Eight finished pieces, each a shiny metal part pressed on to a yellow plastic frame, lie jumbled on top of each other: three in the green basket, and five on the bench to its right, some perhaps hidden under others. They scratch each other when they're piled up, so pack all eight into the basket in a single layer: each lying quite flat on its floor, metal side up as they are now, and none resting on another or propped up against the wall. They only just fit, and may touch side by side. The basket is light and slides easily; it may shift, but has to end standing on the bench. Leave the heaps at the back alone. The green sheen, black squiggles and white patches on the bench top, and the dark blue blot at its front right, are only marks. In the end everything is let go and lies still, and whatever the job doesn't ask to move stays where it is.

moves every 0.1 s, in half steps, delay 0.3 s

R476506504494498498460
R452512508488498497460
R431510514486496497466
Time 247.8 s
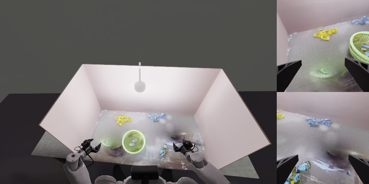C547 R581777358480558579596498526089e623701246 L401773360531556576592503460090e426765253

R425512514484494495485
R421512514484494495495
R449504510492494499500
R451504510492494497500
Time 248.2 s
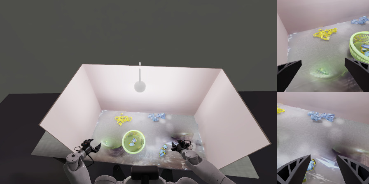C547 R572780360482566573596498526044e625702255 L401773360531556576592503460090e426765253

R443512511486498495500
R425512516486494495500
R453508512492496497500
R453506512492496497500
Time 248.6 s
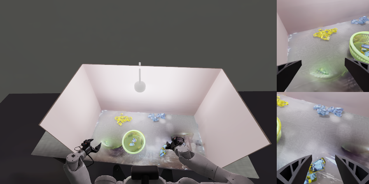C547 R561783361482573566596498528042e626703270 L401773360531556576592503460090e426765253

R443512513486498495500
R425512518483494493500
R451506514492496497500
R453506514492496497500
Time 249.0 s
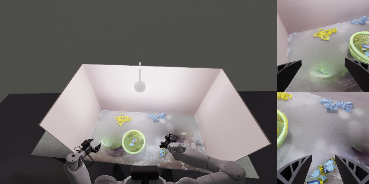C547 R549785363483580558595499530042e622703287 L401773360531556576592503460090e426765253

R443514513486498495500
R425514518485494493500
R453508512492496497500
R453508512490498497500
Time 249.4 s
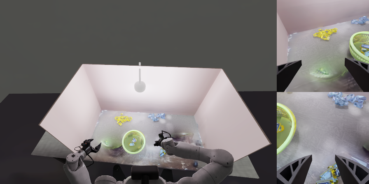C547 R538788365484586549595499532042e615703303 L401773360531556576592503460090e426765253

R443514511484498495500
R425512516486494495500
R455508512492498495500
R455510512492498495500
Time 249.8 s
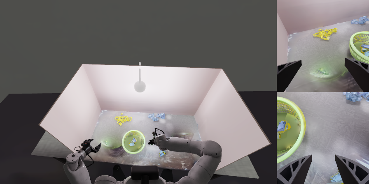C547 R527790367486591540594499534042e605704316 L401773360531556576592503460090e426765253

R441516513486498495500
R427516516484496495500
R453508512490498497500
R455512512492498497500
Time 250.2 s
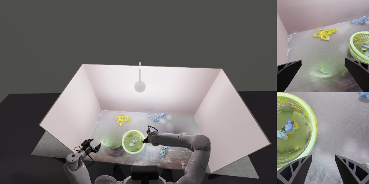C547 R518792369489594533593498536042e595704324 L401773360531556576592503460090e426765253

R443520513485498493500
R429522514483498493500
R453512512492498497500
R459520509492498497500
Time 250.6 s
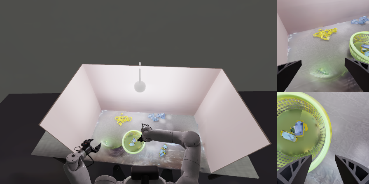C547 R505796371492597522592499538042e580706332 L401773360531556576592503460090e426765253

R451528510486498495500
R446528508486498495500
R457522509490500495500
R476512506
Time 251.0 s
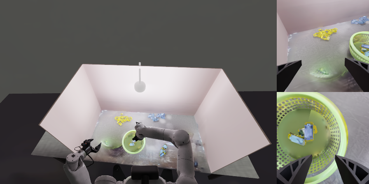C547 R496799373495599514592499540042e567708335 L401773360531556576592503460090e426765253

R482514505496500498500
R484518505496500498500
R482518501496500498500e460500497
R486514501496498498500e464496497
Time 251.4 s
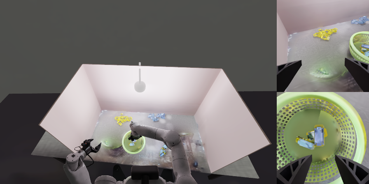C547 R487803374497600506591500541042e554712336 L401773360531556576592503460090e426765253

R493510507498498496500
R494510504
R492510501496500498500
R492508501
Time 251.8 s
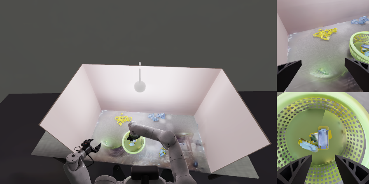C547 R484806375499600503591500542042e546712336 L401773360531556576592503460090e426765253

R490508503
R494508500498500498500
R498506500e484494497
Re492490501
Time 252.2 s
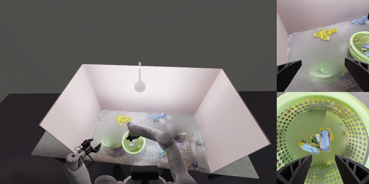C547 R482808375500600501591500542042e543714335 L401773360531556576592503460090e426765253

R502500504
hold
hold
hold
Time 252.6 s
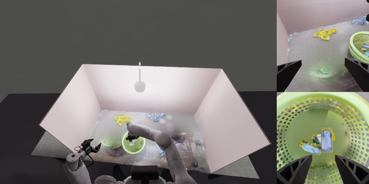C547 R481809375500600500591500542042e540713334 L401773360531556576592503460090e426765253

R499518514506498498500
R498538528510496497500
R500554520510496495500
R503560516509496493500
R502548504506498498500
R504532496
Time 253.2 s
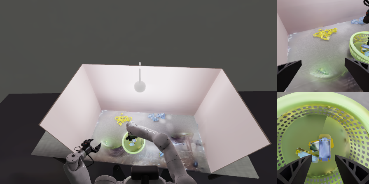C547 R481814379502600505590496543042e536716333 L401773360531556576592503460090e426765253

R506514498500500498473
R504506498500500498473
R500502498500500500485
R500502498500500500488
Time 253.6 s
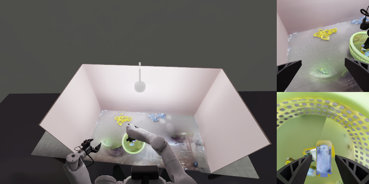C547 R481822380503600509589494544042e533721330 L401773360531556576592503460090e426765253

R502502498500500500488
R502502498500500500488
R506484502504498504490
R512466503511498509490
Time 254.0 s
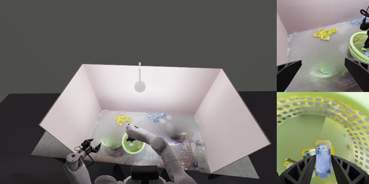C547 R482822380504600509589493544027e533721330 L401773360531556576592503460090e426765253

R527470506515496515490
R534486503515496515490e584462521
R536494499513496511490e569470513
R526496500508496505490
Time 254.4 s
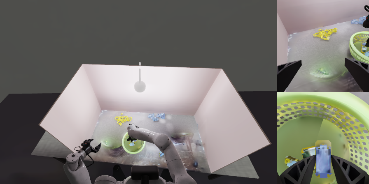C547 R483819381499599515589494545027e541718333 L401773360531556576592503460090e426765253

R520500498506498506490
R516500501507498507490
R518500499507498507490
R514500501506500506490
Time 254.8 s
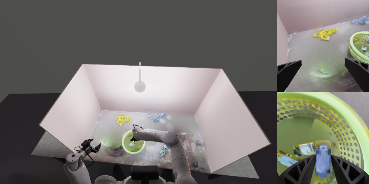C547 R489817381491597523589497546027e553713336 L401773360531556576592503460090e426765253

R512500499504500504490
R510500501504498504490
R512500501504498504490
R512500501504500504490
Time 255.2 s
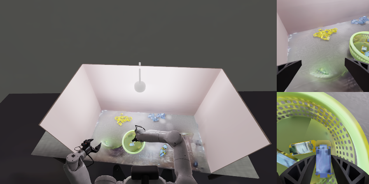C547 R492817381487595527588499547027e559712336 L401773360531556576592503460090e426765253

R506498500
hold
hold
hold
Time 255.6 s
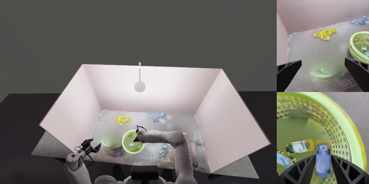C547 R494818381484594530588500547027e563712336 L401773360531556576592503460090e426765253

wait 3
R502520500505504492490
R502540500509508483490
R495546492503504488490
R496536496
R498522504
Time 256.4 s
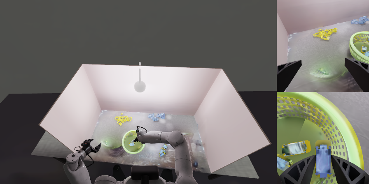C547 R495820382489594533589495545027e561713335 L401773360531556576592503460090e426765253

R494512506
R494504504500500500514
R498502500500500500507
hold
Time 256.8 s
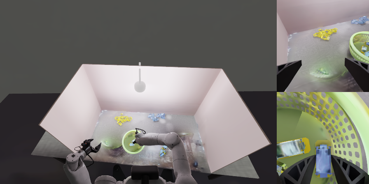C547 R494826382493594534589491544027e556717335 L401773360531556576592503460090e426765253

hold
hold
hold
hold
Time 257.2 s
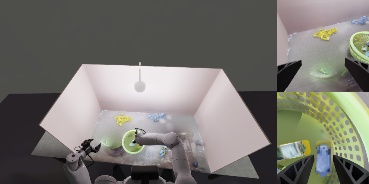C547 R494826382492594534589491544034e556717335 L401773360531556576592503460090e426765253

R500478500500498500500
R500458500498496500500
R498456500494480498500
R496468498492468497500
R496474496490464495508
R494476494490464495508
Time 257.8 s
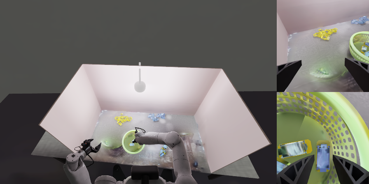C547 R493821382491594532587492548034e557714336 L401773360531556576592503460090e426765253

R490480495492466495500
R487486491491464493500
R483492487491464493500
R481494487493464491500
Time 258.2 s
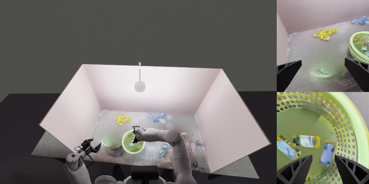C547 R492816380487596523574494567040e557708337 L401773360531556576592503460090e426765253

R483498487493464491500
R481498487493464491500
R485500489493466489500e439480493
R483500489495464488500e435480489
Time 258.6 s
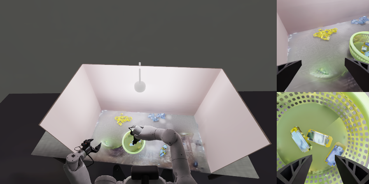C547 R487815376487598512550496587041e550705337 L401773360531556576592503460090e426765253

R485498493499466488500
R487498493497474490500
R488498495498478494500
R494500502500488496500
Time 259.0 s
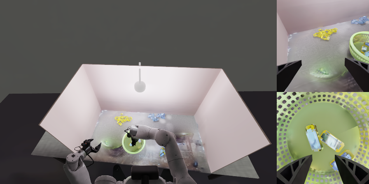C547 R484815373492600504525498597041e539702335 L401773360531556576592503460090e426765253

R496500500500490496500
R494500496500488496500
R492500495500486496500
R492500495500484494500
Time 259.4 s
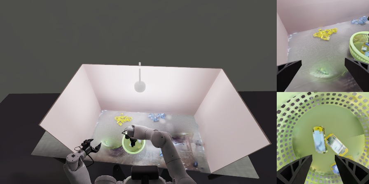C547 R482815372496600501511499599041e532702334 L401773360531556576592503460090e426765253

R494500496500486494500
R494500498500492498500e498508498
Re506508502
hold
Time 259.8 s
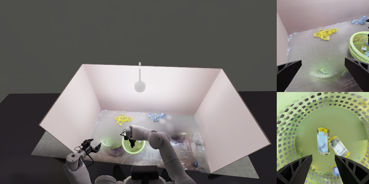C547 R480815370500600500501500600041e529702332 L401773360531556576592503460090e426765253

hold
hold
hold
R500500502500516504531
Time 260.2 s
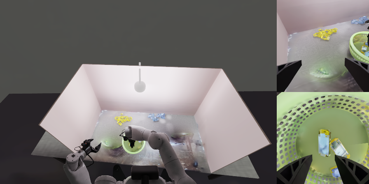C547 R479815370500600500498500600041e529703332 L401773360531556576592503460090e426765253

R496502500499532508531
R496504494499536510518
R493506493499536510500
R491504493499536512500
R492504495501536512500
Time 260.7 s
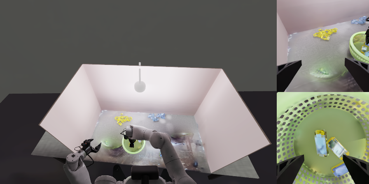C547 R479815371497600501514499599070e532704333 L401773360531556576592503460090e426765253

R493504493501536510500
R493504491501536510500e522504504
R491504493501536510500e518498503
R496504498505534508500
